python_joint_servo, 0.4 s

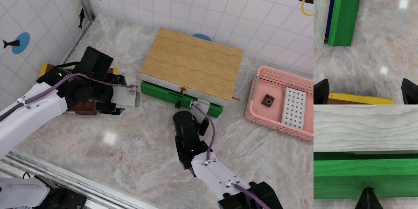R joints 43 122 64 21 36 23, 448 -40 51, 87 -1 -49, -1 -100 0, 0. L joints -11 90 70 -44 12 66, 361 203 153, 38 -27 -88, -92 -23 -32, 72. Camera 144 0 753, 36 14 -92, 35 -94 0
right.servo_j([0.745, 2.134, 1.122, 0.368, 0.624, 0.408])
right.gripper.move(0.000)
left.servo_j([-0.196, 1.572, 1.220, -0.774, 0.207, 1.154])
left.gripper.move(0.072)

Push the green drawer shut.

right.servo_j([0.711, 2.189, 1.202, 0.387, 0.581, 0.360])
left.servo_j([-0.196, 1.572, 1.220, -0.774, 0.207, 1.157])
